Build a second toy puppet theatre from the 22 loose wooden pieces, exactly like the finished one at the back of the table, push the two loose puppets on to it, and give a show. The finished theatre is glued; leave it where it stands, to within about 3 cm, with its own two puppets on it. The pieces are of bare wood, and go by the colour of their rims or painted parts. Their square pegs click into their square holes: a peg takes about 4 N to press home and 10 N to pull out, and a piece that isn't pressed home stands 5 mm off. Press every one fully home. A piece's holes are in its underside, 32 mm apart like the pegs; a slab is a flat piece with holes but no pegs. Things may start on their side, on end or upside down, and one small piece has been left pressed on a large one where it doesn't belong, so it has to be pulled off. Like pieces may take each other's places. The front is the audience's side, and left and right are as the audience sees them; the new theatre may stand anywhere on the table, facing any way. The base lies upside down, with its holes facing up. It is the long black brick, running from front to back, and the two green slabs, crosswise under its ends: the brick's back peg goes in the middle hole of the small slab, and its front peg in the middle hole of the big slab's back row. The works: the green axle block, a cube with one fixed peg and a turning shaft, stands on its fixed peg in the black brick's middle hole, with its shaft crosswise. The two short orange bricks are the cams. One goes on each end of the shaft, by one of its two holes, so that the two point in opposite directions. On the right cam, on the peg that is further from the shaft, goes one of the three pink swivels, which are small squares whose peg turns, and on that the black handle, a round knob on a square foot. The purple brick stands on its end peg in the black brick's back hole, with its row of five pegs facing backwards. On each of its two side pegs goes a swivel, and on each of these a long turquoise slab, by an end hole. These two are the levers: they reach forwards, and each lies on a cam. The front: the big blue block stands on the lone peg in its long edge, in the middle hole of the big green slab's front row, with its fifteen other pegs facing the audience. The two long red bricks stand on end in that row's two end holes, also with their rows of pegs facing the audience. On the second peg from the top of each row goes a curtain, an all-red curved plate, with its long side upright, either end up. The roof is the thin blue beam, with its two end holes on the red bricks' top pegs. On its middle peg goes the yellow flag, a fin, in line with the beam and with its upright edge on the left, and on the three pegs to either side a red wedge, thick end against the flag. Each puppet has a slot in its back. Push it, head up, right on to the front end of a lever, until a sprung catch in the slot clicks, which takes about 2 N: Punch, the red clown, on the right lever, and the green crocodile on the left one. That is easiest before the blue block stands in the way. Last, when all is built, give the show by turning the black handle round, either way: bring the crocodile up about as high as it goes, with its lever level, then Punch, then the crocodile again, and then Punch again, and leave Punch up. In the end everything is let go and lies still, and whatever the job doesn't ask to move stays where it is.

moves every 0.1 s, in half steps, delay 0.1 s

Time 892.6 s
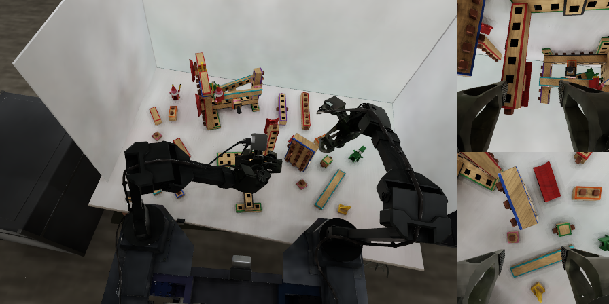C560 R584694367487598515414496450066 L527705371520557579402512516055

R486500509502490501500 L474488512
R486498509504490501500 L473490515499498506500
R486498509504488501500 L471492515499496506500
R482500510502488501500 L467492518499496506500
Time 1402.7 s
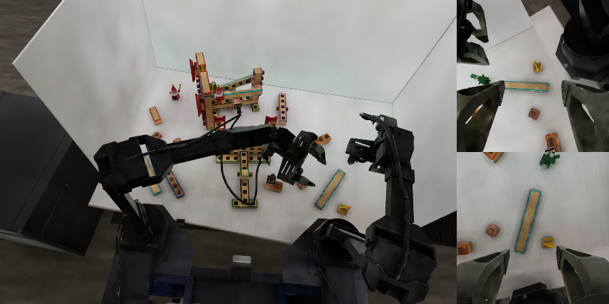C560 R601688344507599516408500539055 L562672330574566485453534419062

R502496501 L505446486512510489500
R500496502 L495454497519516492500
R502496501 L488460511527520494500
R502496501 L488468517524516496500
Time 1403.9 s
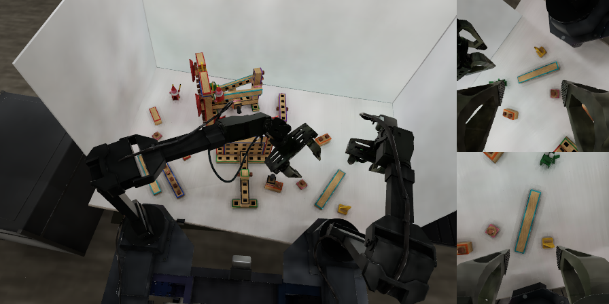C560 R601688344507599516408500539055 L555669334567573486431554451062

R502494501 L486502530517512504500
R502496501 L485508532517512504500
R502496501 L485512534518512506500
L490508527514508505500
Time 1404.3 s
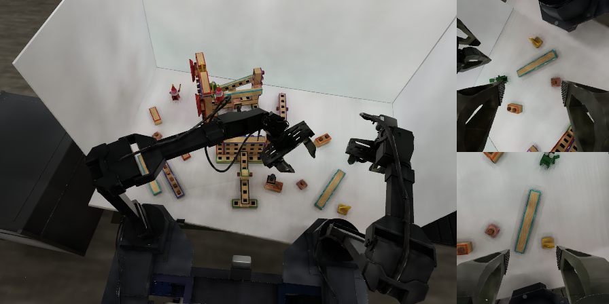C560 R601687345507599516408500539055 L551670338563577488426555462062

L487508526512508506500
R502496501 L486506526514510505500
R502496501 L483510533516512507500
L481510535518512506500
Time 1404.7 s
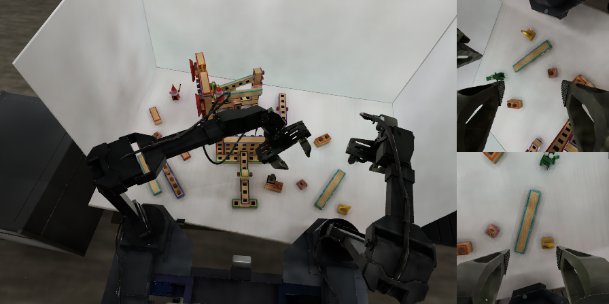C560 R601687345507598516408500539055 L548673341559580489421554471062

L488506527514510505500
L486504528512508506500
L484508528512510506500
L483508531514512507500
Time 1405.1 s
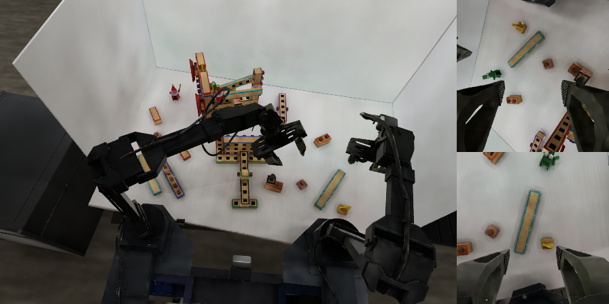C560 R602687345507598516408500539055 L545675345555583491417552481062

L479508534514512507500
L486506528512510506500
L484506528512510506500
L482506529512512506500
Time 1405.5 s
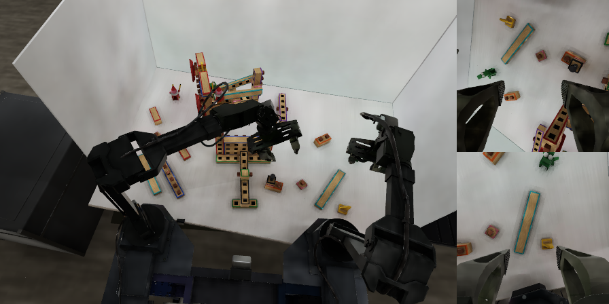C560 R602687345507598516408500539055 L541677348550586492413549491062

L480506529512514507500
L479504532512512507500
L484504528512510506500
L483504531512510506500
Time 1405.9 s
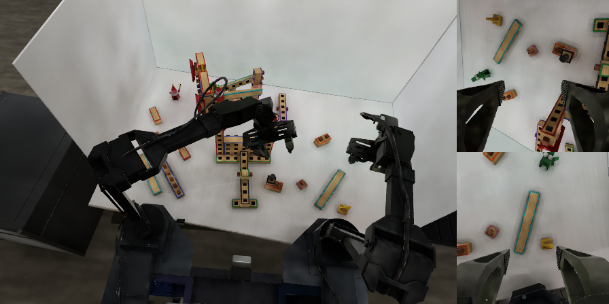C560 R602687345507598516408500539055 L537679351545589493411545501062

L481506531512512507500
L477508532512514509500
L477504532512514509500
L484504526510510506500
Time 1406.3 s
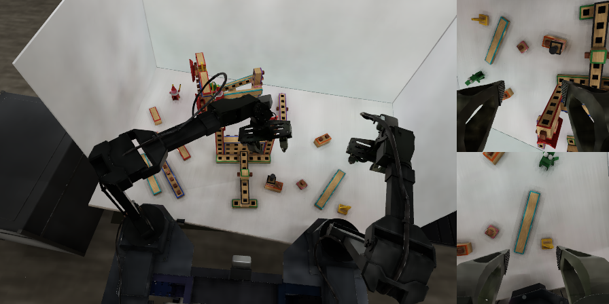C560 R602687345507598516408500539055 L533681355539592495409540512062

L484504526510512506500
L484506526510516508500
L478510530511518512500
L480508529509514510500
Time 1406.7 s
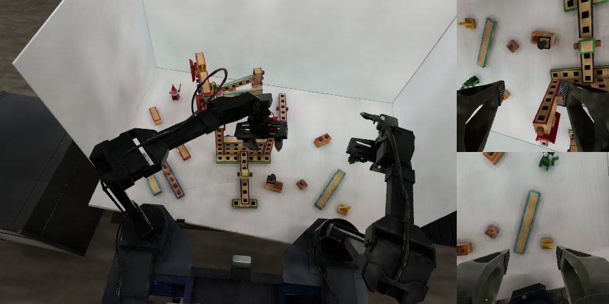C560 R602687345507598516408500539055 L529682357534594495408534522062

L484510528509518510500
L486512530511526512500
L488510529511522510500
L499512523511526512500
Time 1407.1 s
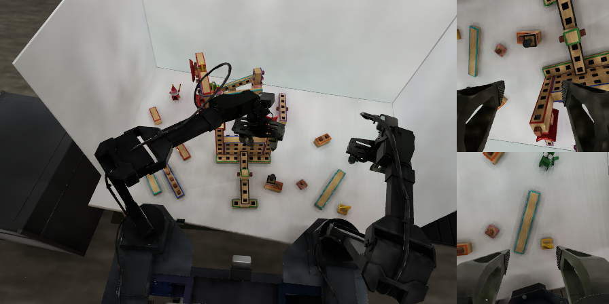C560 R602687345507598516408500539055 L526685360526597496410526536062

L505518521511534514500
L515522513509538514500
L522522507509538512500
L522514505506528507500
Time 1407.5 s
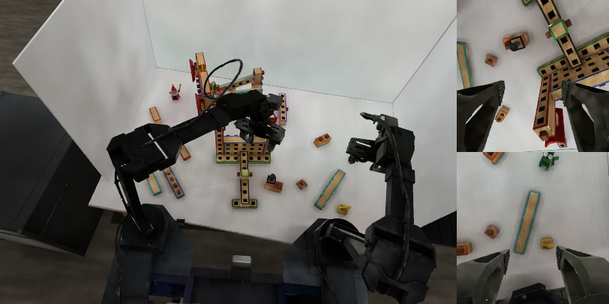C560 R602687345507598516408500539055 L526689363516599496418516554062

L525514502505526505500
L528514504505526505500
L530516503506528507500
L529516499506528507500
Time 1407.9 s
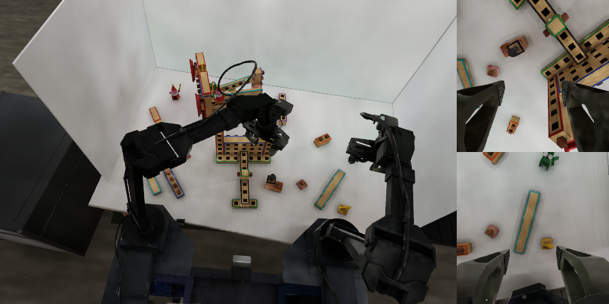C560 R602687345507598516408500539055 L529693363510599495427511568062

L531516499505528505500
L533518499505528505500
L525510500505520503500
L523510501505520503500
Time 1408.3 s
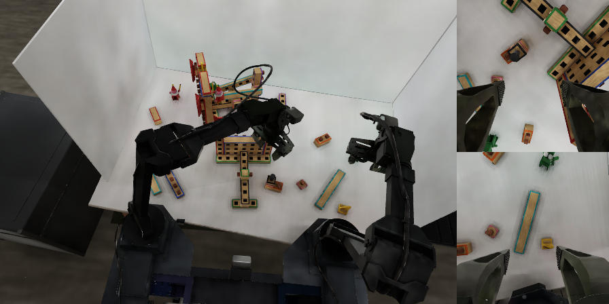C560 R602687345507598516408500539055 L533697362505600495439507579062

L526510498505522503500
L530514497503526503500
L526510498503520503500
L524512498505520503500
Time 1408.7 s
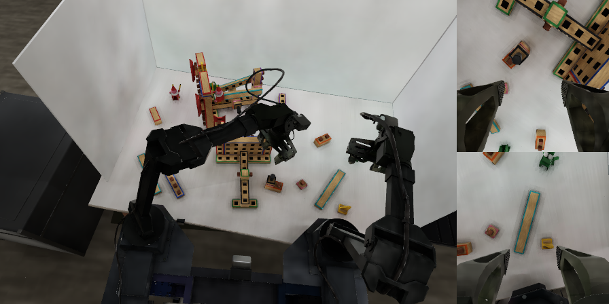C560 R602687345507598516408500539055 L536701361500600495450504586062

L526514496505522503500
L530516495505526503500
L526512498503522503500
L526510496503520503500
